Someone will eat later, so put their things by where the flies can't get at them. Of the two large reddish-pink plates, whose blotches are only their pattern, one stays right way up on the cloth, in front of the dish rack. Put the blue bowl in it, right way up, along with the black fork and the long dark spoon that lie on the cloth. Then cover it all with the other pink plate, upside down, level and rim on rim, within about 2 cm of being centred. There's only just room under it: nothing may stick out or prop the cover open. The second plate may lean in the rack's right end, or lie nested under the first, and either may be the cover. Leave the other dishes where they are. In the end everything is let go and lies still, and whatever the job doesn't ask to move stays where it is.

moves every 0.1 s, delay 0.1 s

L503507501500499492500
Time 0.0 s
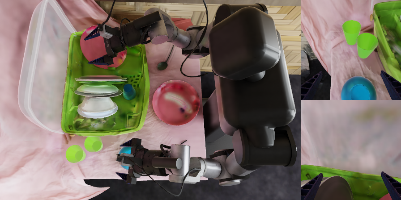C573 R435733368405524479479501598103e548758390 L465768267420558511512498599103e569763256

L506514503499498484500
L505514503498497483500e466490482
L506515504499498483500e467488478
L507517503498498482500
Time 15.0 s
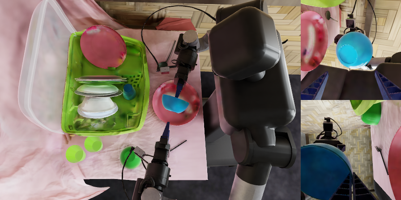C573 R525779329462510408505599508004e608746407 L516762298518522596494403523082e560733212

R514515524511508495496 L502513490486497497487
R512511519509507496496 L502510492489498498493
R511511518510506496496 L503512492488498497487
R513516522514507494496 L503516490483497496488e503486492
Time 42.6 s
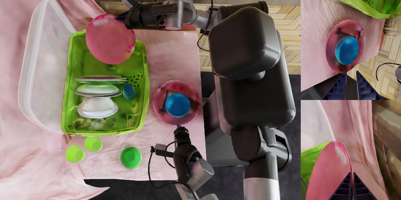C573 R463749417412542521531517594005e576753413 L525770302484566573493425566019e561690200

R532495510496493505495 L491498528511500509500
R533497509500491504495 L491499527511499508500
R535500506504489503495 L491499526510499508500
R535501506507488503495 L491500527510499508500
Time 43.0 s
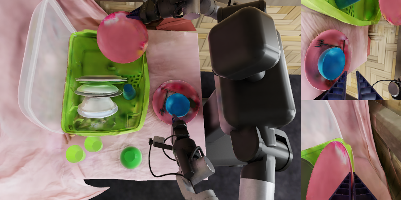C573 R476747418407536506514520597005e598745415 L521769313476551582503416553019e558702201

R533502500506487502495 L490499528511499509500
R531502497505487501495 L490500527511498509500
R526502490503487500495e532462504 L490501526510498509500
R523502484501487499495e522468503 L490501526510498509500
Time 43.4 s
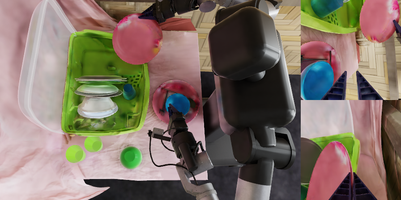C573 R488747414407533488492514599005e617731416 L517769325468534589515410540019e560720205

R518499476500486498495 L490501526510498509500
R515499473499487497495 L491502526509498508500
R508498482499492499495 L495502516506499504500
R507498482498493499495 L499501505
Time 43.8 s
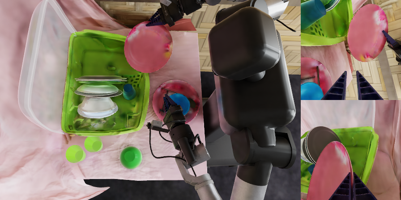C573 R494746403411535471475516596005e622722418 L513769334463519591524407529019e562732211

R508498477498491498495
R507498477499491498495
R503498487499495499495
R503498490499496499495e497504501
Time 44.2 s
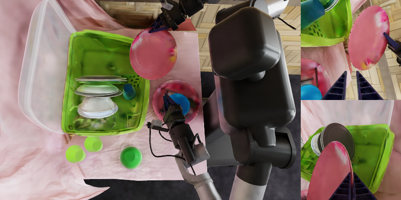C573 R496746395415536461466519592005e621722419 L513769334463519591524407529019e561733212

R504498488499495499495
R503497489499495500495
R502498491500496500495
R502499493500497499495
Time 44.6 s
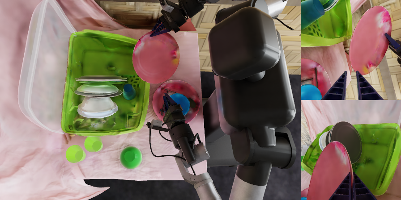C573 R498745391418536455460521589005e620723419 L513769335463519591524407529019e561733212

R502499493
R502499494500498500495
R502499494500497500495
R502500494499497499495
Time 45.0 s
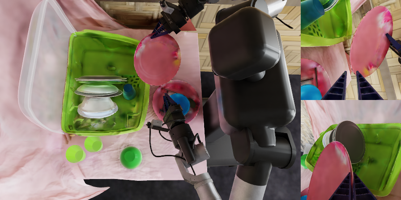C573 R499745388420536452457521588005e620722420 L513769335463519591524407529019e561733212

R501500496
hold
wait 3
L500504511502497500500
L501507521504494499500
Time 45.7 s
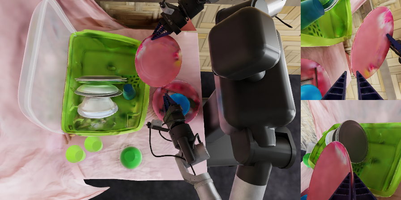C573 R499744387421536451456522587005e619722421 L513770336462518591525407528019e563736214

L501506514504495498500
L498505511503497498500
L497506514502497499500
L499504512502497499500
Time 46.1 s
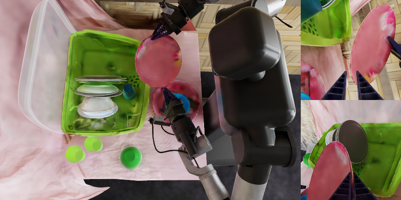C573 R499744387421536451456522587005e619722421 L513772343457514589521405525019e569746220

L497504508
L495503508
L494502508
L496500505
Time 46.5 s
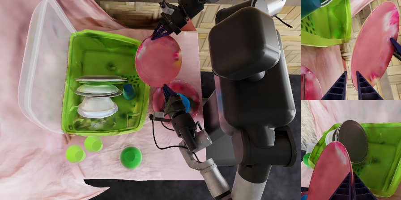C573 R499744387421536451456522587005e619722421 L512773347456513589520405524019e571750225

L497500503
L497501504
L496501505
L496501506
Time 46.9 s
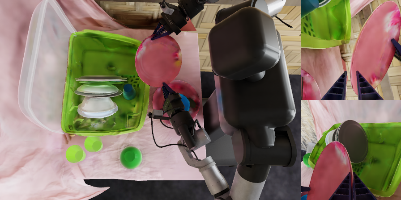C573 R499744387421536451456522587005e619722421 L511773349456513589520405524019e571752227

L496501505
L497501503500500500481
L498500500500500500481
L500500500500500500492
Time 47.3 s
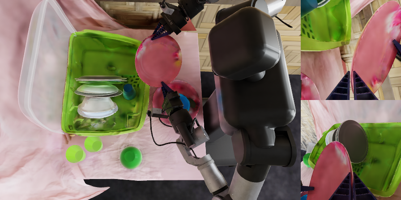C573 R499744387421536451456522587005e619722421 L510773350456513589520405524003e570753229

hold
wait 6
R500500500500500500517
R500500500500500500517
R500500501500500500512
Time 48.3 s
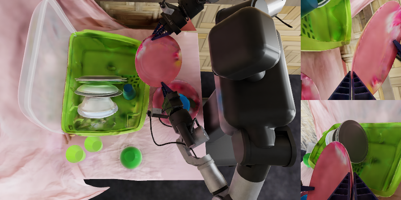C573 R499744387421536451456522587019e619722421 L510774350456513589520405524003e570753229

hold
hold
hold
hold
R501499500498501501519
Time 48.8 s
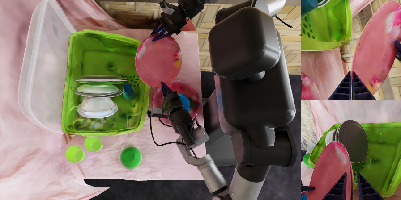C573 R499745387421536451456522587020e620723420 L510774350456513589520405524003e570753229

R503497500495502502519
R504497501494502502530 L500500499500500499497
R504497501494502502521 L500500497499500497497
R504497501494502501529 L501501489497499490497
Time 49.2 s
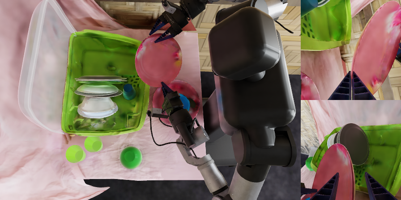C573 R500743387419530450457526586057e622724416 L510774350457515589518405525003e571752228

R504497500495502501520 L503502482495499484497
R502498501497502501513 L503502480495499483497
R502499500497501501500 L503501480495498484497
L503500481495499483497e503494492
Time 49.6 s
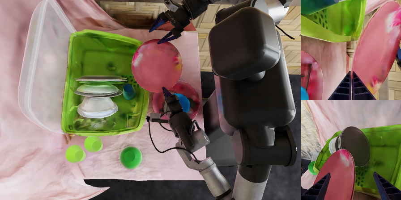C573 R501742387418527450458530586078e623726413 L512775342461532586494405532003e573750225

L504499481497499483497
L502495482500499484497
L504492483503500484497
R502505500500501500500 L503488484505500485497
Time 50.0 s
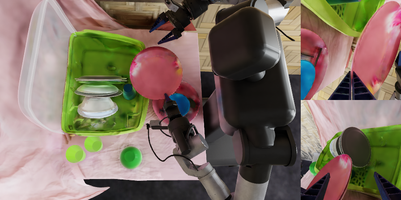C573 R502742387417526450458531585079e624726411 L515774335471541586469410532003e572746220

R505510500500503499500 L503487485506499484497
R509518501499505496500 L503488487506500484497
R513524500499506495500 L503489487506501484497
R515528500499507495500 L503491487504502484497
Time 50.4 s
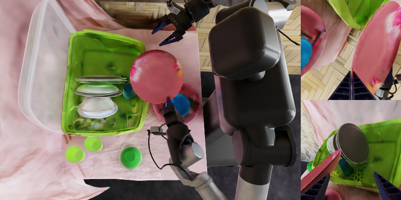C573 R505749388416530455465533588079e628726405 L517768330482538591447418523003e569740215

R516530499498507495500 L503492488503503484497
R516529498496507494500 L503492489503504483497
R515528498495507493500 L503492489502504483497
R515526496494505492500 L503492490502504483497
